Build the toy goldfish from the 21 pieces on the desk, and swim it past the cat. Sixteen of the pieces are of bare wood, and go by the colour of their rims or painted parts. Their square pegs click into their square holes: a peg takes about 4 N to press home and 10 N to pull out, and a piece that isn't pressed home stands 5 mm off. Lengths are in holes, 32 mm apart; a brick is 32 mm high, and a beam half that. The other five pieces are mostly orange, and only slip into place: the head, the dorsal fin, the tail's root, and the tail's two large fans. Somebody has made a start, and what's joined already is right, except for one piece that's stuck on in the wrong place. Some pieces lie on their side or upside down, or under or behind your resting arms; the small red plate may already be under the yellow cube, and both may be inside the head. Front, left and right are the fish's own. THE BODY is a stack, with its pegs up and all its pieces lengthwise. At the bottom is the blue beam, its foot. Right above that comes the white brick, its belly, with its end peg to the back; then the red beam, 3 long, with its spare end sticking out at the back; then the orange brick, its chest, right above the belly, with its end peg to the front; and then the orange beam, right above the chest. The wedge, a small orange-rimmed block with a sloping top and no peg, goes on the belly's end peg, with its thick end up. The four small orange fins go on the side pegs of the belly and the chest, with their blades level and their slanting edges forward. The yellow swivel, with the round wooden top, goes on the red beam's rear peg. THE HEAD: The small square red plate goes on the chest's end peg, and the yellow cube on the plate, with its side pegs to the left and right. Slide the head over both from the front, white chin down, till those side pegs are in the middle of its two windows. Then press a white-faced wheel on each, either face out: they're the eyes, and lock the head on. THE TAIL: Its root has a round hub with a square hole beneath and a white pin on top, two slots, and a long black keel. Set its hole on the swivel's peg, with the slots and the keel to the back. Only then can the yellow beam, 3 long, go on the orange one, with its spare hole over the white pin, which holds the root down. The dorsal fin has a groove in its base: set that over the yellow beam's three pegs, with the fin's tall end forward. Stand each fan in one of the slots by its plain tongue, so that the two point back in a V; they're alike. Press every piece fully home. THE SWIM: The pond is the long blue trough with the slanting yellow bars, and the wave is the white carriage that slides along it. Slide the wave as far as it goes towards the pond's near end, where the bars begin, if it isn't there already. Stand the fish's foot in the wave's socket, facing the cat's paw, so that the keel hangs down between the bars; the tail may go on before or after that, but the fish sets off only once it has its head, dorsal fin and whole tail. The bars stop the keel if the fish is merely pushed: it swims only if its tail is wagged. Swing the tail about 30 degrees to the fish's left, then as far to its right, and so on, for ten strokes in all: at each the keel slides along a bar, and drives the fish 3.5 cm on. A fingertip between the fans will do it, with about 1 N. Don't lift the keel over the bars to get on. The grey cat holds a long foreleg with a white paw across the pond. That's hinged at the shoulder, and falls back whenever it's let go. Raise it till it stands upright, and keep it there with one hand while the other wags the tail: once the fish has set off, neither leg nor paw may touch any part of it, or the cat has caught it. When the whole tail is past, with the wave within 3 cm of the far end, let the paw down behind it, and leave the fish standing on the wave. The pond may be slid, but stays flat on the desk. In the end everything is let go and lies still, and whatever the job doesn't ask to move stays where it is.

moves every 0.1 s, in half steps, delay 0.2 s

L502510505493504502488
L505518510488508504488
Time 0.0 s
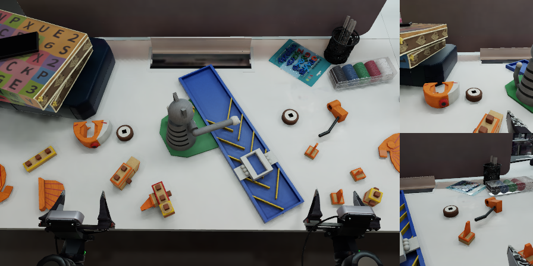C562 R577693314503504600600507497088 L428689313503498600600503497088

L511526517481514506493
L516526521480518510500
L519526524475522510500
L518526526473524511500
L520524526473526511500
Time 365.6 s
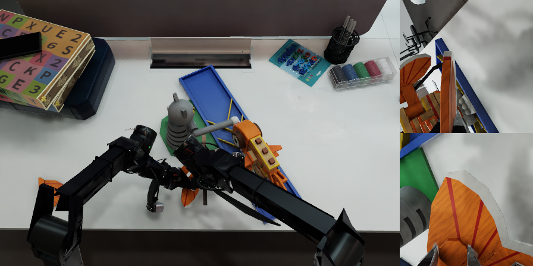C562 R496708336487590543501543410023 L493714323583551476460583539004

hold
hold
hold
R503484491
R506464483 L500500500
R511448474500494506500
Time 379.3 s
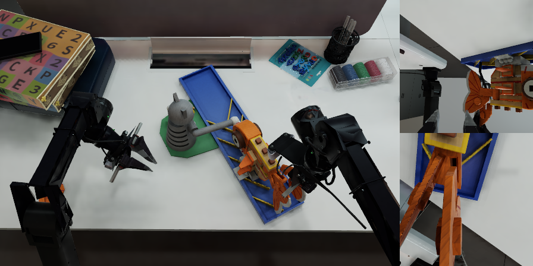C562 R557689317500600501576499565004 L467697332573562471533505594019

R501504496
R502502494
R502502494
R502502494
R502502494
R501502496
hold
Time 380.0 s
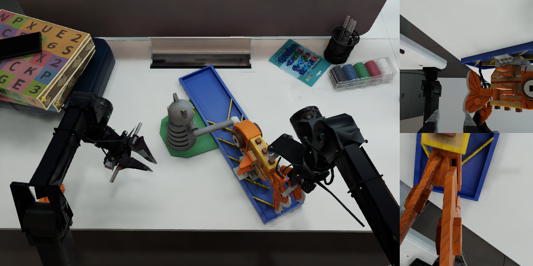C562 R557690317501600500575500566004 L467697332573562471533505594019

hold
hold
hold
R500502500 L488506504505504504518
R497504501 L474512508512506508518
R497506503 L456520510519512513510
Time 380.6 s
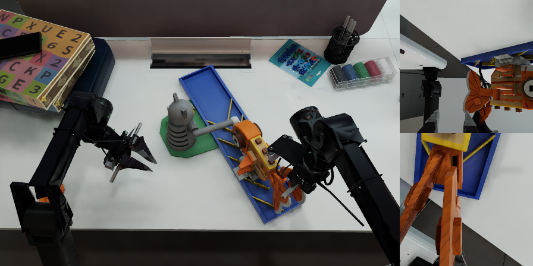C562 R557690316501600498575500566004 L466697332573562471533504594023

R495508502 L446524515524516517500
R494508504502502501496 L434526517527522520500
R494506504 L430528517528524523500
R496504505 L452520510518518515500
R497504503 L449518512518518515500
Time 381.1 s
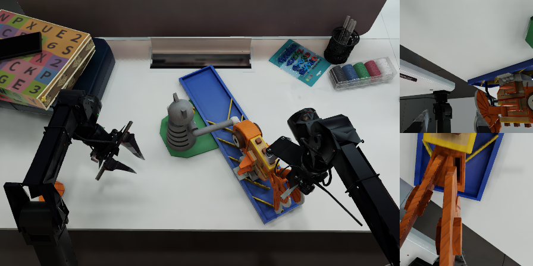C562 R556692316501600498575501566004 L455701335561575474543495590037

R497504503502504501496 L438520512519522517500
R497504503 L445516510515518516500
R497502503 L444516508515520518500
R499500504 L435516509516522521500
L442514509515518518500
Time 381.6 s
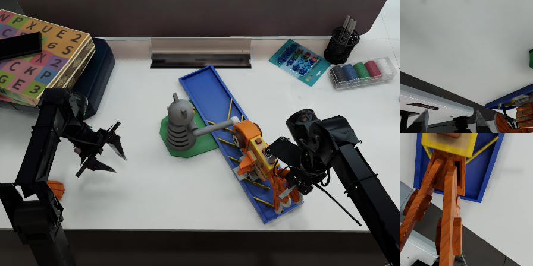C562 R556693316501600498575500566004 L442705337548585477556491582037

L438514508515520518500
L432514506514526520500
L439512504513522517500
L438510501512522519500
L432510501514524520500
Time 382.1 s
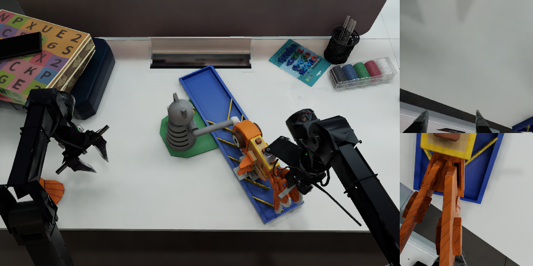C562 R556693317501600499576500565004 L428709338532592479570492571037

L436506501512522519500
L435506498512522519500
L429508496512526521500
L435506498510522519500
L433506497510524520500
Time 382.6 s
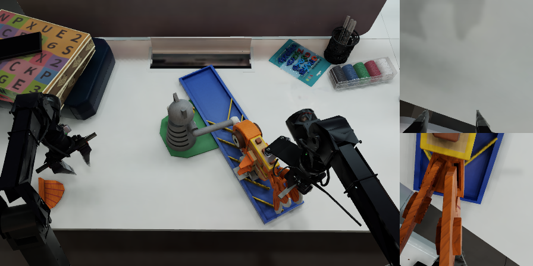C562 R556693317501600499576500565004 L414711337516597481581498559037

L428508493511526523500
L434504495510522520500
L437504499510522519500
L443504499511522517500
L446504498510520519500
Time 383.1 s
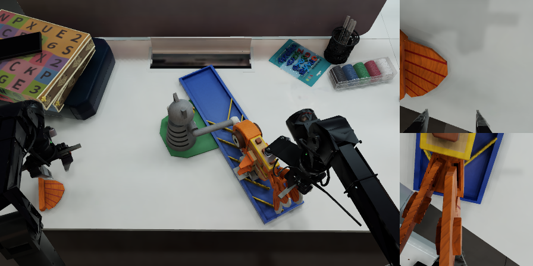C562 R556693317501600499576500565004 L399714334500599485589507544037

L455502501509516516500
L465500502508514513500
L469498504507510511500
L473498503506508508500
L475498504506508508500
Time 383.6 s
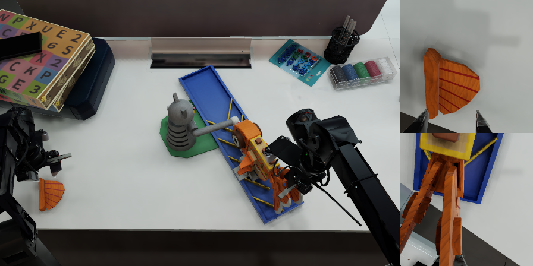C562 R556693317501600499576500565004 L390715333490599490593513534037

L478498503506508508500
L478496503506506508500
L478496503506506508500
L482496504506504508500
L488496504504504506500
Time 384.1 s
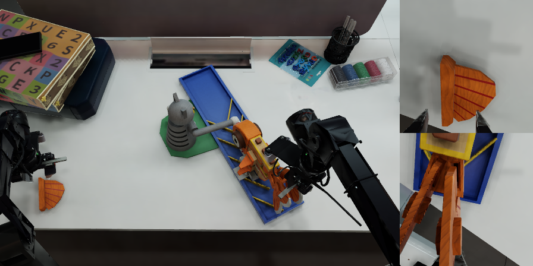C562 R556693317501600499576500565004 L385716332486599492594516529037

L494496506505502504500
L494494504
L496494505
L496494505
L497498503
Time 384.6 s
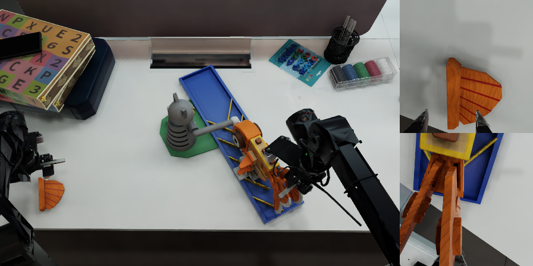C562 R556693317501600499576500565004 L384716332484599494595517528037

hold
hold
hold
hold
hold
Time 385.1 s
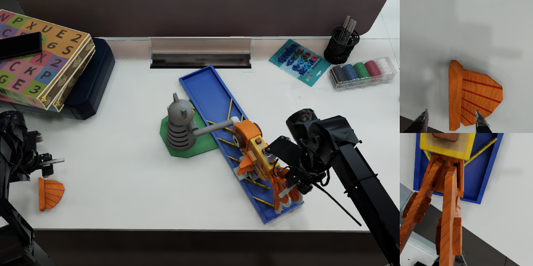C562 R556693317501600499576500565004 L384716332483598495595517528037

R497502501 L496516499499504502500
R497506503 L492534497499510502500
R497506501 L490540499499508502500
R498506499 L489534500
R498506499 L490530503
R498504499 L495522502
R501504498 L497518501
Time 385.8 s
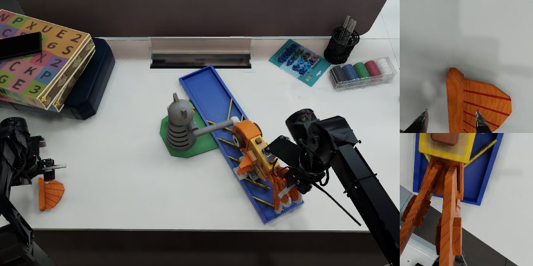C562 R556693317501600499576500565004 L382722332482598496595519524037

R501504498 L498520499
R503504499 L496522499
L496520499
L496514499
R501502498 L498508499
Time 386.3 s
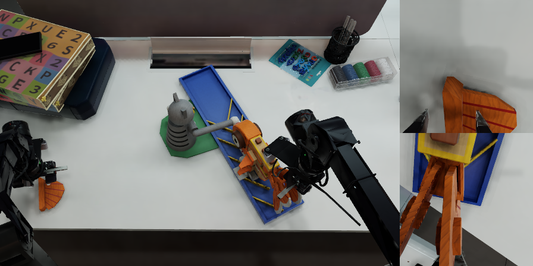C562 R556694317501600499576500565004 L382726332482598496595519524037

R501506498 L498506499
R500508500 L500506500
R500504500 L500506500
L500506500
hold
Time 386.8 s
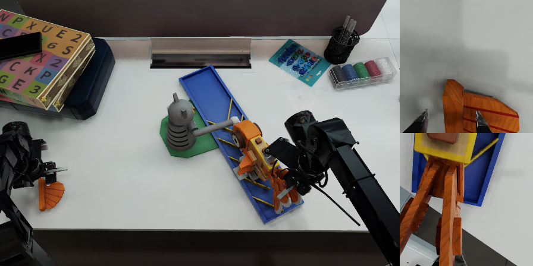C562 R556695317501600499576500565004 L381727332482598496595519523037

hold
hold
hold
R503506497 L500500500500500500463
R506512496502498501496 L500500500500500500463
R505514498 L500498500500500500478
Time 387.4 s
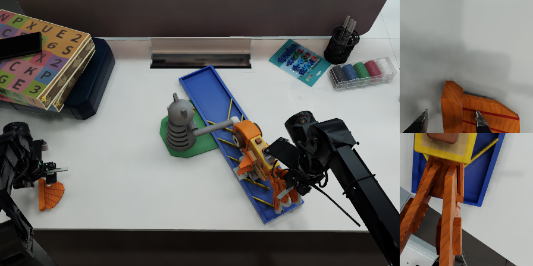C562 R556695317501600499576500565004 L381727332482598496595519523030

R503514499 L500500500500500500487
R499514502499500497496 L500488500500500500487
R499512502495500496496 L500476500500500500487
R499512502500500500496 L501468498
R503510499504500501496 L501466496
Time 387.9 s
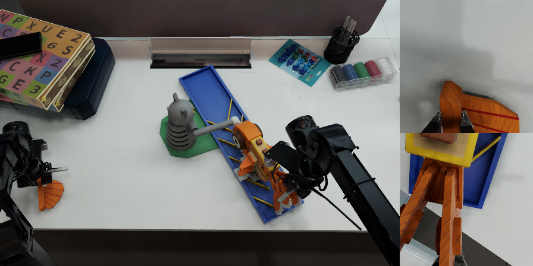C562 R556698316501600499576500565004 L381726332482598496595519523015

R503508497506500502496 L501470496
R503508499 L501478496
R502504501 L501480496
R502502501495500496496 L501480496
R502502501491500495496 L501478496
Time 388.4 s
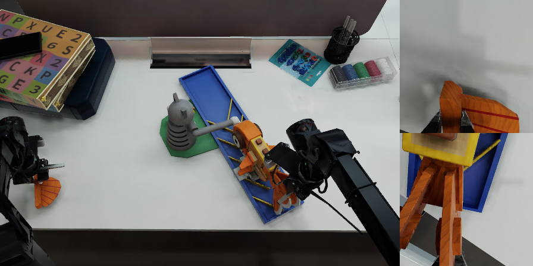C562 R556699316499600502576499565004 L381721332482598495595519523015

R502500501491500495496 L501478498
R503502497493500495496 L501484498
R504504495497500497496 L501490498
R504506495501500498496 L501494496
R504506495 L501494498
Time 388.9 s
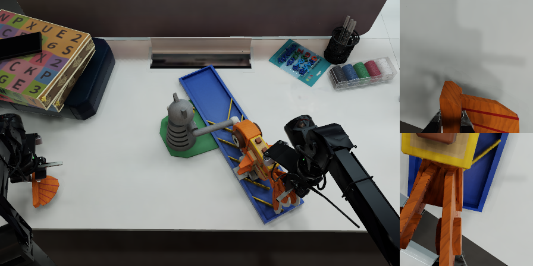C562 R556699317500600500576500565004 L381718332482598495595519523015

R504504495 L501494498
R503504497 L501494498
R503504497 L501496498
R503504497
R503504497
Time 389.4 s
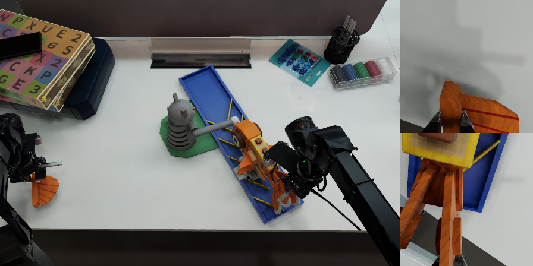C562 R556699317500600501576500565004 L381718332482598495595519524015

R503504497
R503502497
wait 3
R501500498500500500515
R501500498500500500515
R499498502501500503511
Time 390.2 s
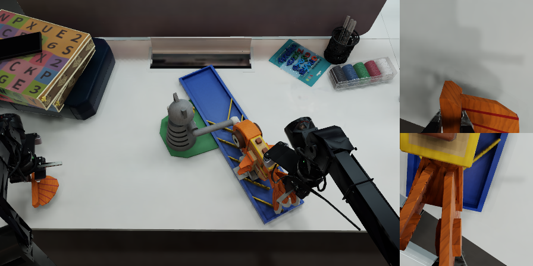C562 R556700316501600500576499565006 L381717332482598496595519523014

R495494509505500504500
R493494508505500504500
R493496508
R494498504
R495474502
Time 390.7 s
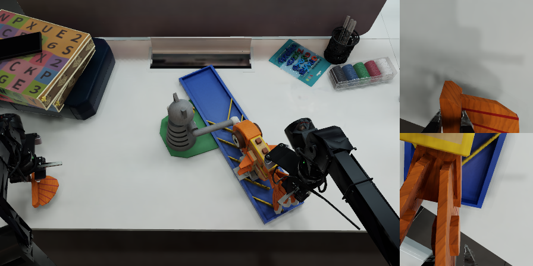C562 R557700316502600499576499565018 L381717332482598496595519523014

R495452502
R499436497 L516496502502500494490
R501434490 L532494501503500491490
R502456488 L531496503503500491490
R499456491496502501500 L540494501505498487490
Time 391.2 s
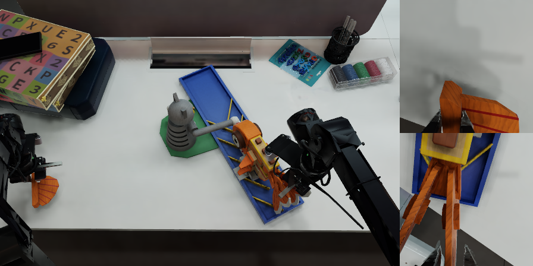C562 R556690318500600502576498565018 L382717331483598496596518523014

R492448497503502503500 L551492501506498483490
R493464495 L542492502505498485490
R498490493 L520498503503498492490
R501502496 L504502501
hold
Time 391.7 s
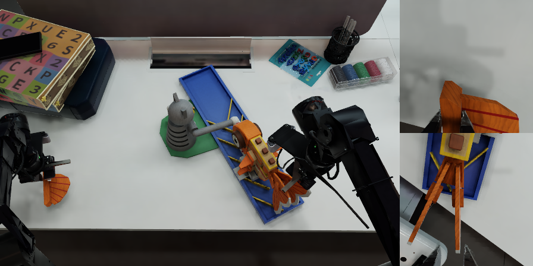C562 R555679317498600505576498565018 L390715332492600499597508524014

hold
hold
hold
hold
hold
hold
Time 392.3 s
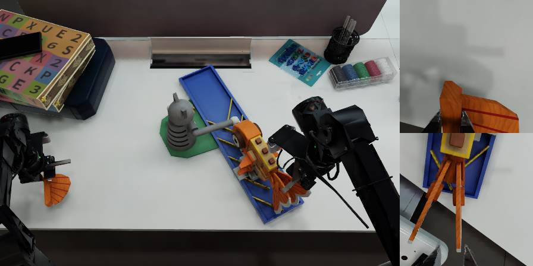C562 R555679317499600504576498565018 L391715332492600499597508524015

hold
R482502502499502508508 L517498500502500494490
R463502502497506514508 L533494501504500489490
R439504506497510520505 L552488502506498483490
R423506508498512525500 L562484499507498479490
R446504508498508518500 L541490498503498484490
R445502510498508518500 L546488497503498484490
R435504511498510523500 L558486499505498480490
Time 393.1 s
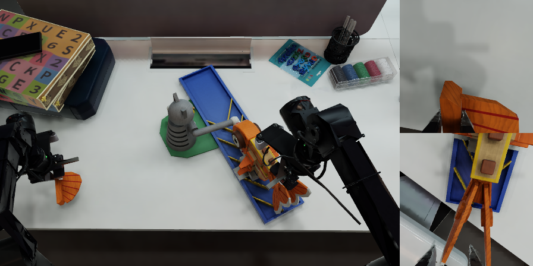C562 R544681317487599501579510560026 L400713332503600503597496525015

R428506510498510525500 L564484499507498479490
R426506512498512525500 L566486500508498477490
R423506513498514525500 L568484501508498477490
R426506512498512525500 L566484505508498477490
R426506512498512525500 L566484505508496477490
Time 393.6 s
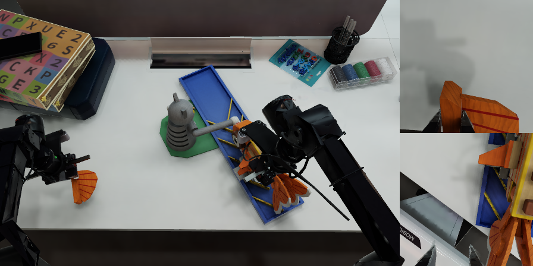C562 R530682319471596500581525553026 L413711332517598508595481526015

R421504512497512527500 L569484503511496476490
R423502513497512527500 L566482505511498476490
R422502510497512527500 L566480505509498476490
R419502507494512528500 L570480501509498476490
R425498507495510526500 L564482499506498477490
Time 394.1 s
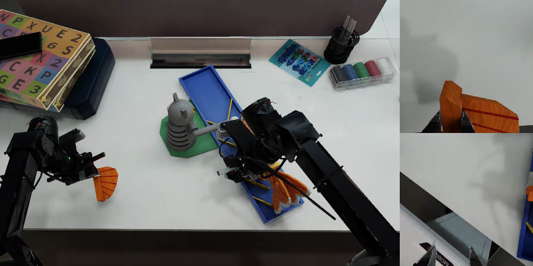C562 R513684321454589500580541544026 L428708332534593514589464526015

R425498507495510526500 L566480500507498475490
R419498507496510528500 L568480501508498473490
R423498507496510528500 L565478502509498476490
R427496508497510527500 L561478503508498477490
R433494510498510525500 L554482502507498479490
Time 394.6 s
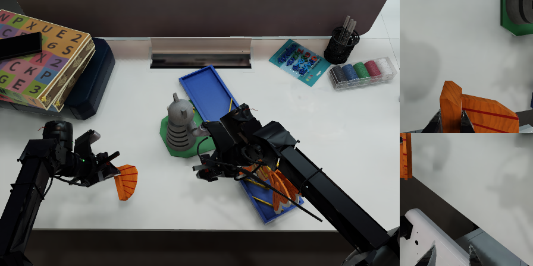C562 R496685322439579500574558535026 L443704331549585519581447525015

R438494508498508523500 L550484503507500481490
R450494508500506519500 L539486503505500485490
R461498507502504513500 L533486503505500487490
R468502506501502509500 L529486502505500487490
R473504503502500507500 L525488502504500489490
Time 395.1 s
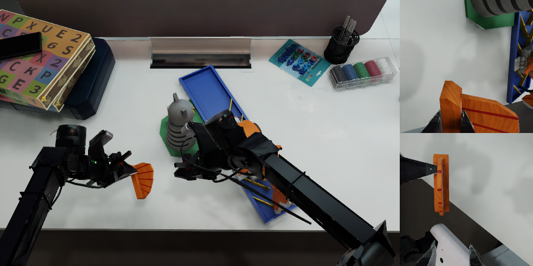C562 R484686323429570502567568528026 L453702331558578522574438524015

R478502503502500505500 L520490503505500491490
R480500503502500505500 L518490502505500493490
R480500503502500505500 L518490502505500493490
R479500505504500506500 L518490502503500491490
R479500505504500506500 L516490502503502491490
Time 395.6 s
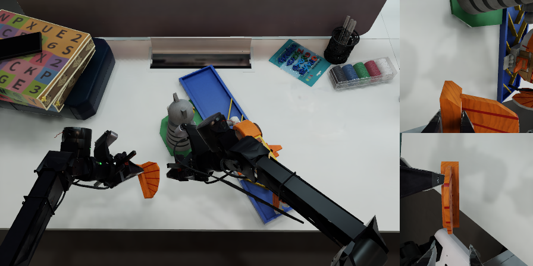C562 R479688323426568502566571526026 L458701331563574524570433524015

R486498503504500506500 L512492502505502493490
R492496504 L508492503
R494494504 L506494502
R494490504 L506494502
R495492502 L504494501
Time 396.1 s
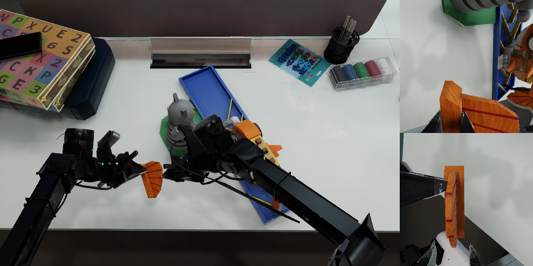C562 R477690323425567502565572526026 L460700331565572525568431523015

R497494503 L504494501
R497494501 L504496501
hold
hold
hold
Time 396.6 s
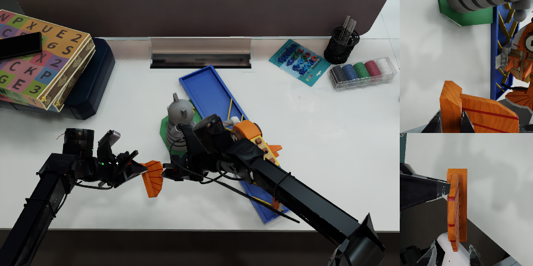C562 R476689324425566503564572527026 L460699331566571526567430522015

hold
R482510502501502498500
R468522506
R466528507501502496500
R474528508
R478520507
R481520506
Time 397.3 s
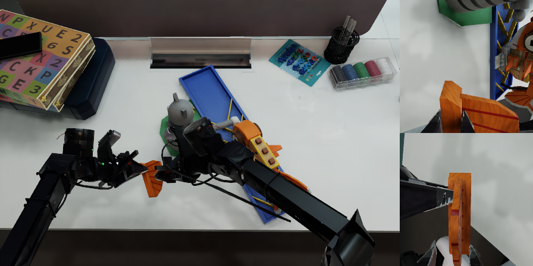C562 R471692324425566503565571527026 L461699331566571526567429522015

R485518505
R490512503
R490510503
R490512505
R488516504
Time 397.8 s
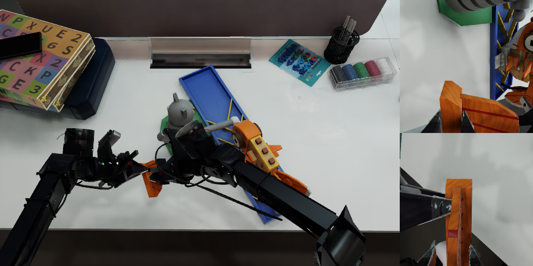C562 R468695324425566504565571527026 L461699331566571526567429522015

R488516504
R492512504
R496508505
R499504504
R499506504
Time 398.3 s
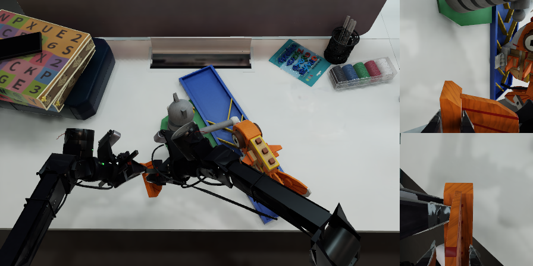C562 R465697324425566504565571527026 L461699331566571526567429522015

R499506504
R501506503
R501504503
hold
R503504503
R505504504499500496500
R505502504
R504504499
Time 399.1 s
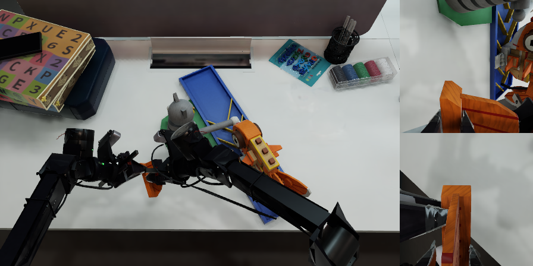C562 R465697325426567504565571527026 L461699331566571526567429522015

R504504499
R503502499
R503502499
hold
hold
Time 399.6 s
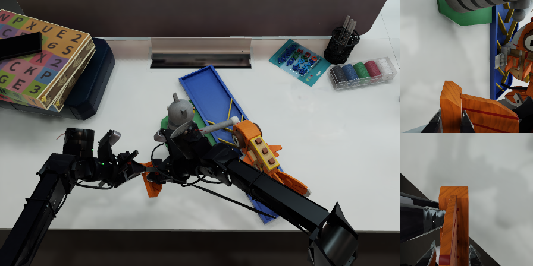C562 R466698325427568504566570526026 L461699331566571526567429522015

R502500501500500500474
R500500500500500500474
R500500500500500500487
hold
hold
